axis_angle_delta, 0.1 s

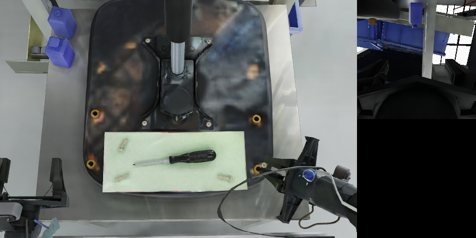R 177 -178 119, 47 53 -71, 88 -35 32, 7. L 188 290 127, 100 -2 -5, 2 100 -3, 86. Camera 27 3 919, 30 0 -95, -2 -100 0

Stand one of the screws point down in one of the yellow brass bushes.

right position: 0.0 0.6 0.7; rotation: 0.78 0.28 -0.56 14.3; gripper: 0.4
left position: 0.0 0.0 0.0
